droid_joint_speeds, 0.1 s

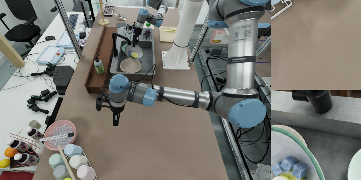R joints 26 -56 102 -72 97 62, 431 -24 159, 27 31 -91, 27 -93 -24, 7. L joints -90 -86 -101 -97 -134 -12, 493 788 275, 13 2 -99, 3 -100 -1, 87. Camera 378 1117 1003, 2 -58 -81, -100 -4 1

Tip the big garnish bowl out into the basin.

[-0.16, -0.16, 0.20, -0.06, -0.49, -0.50, 1.00, 0.00, 0.00, 0.00, 0.00, 0.00, 0.00, 0.00]
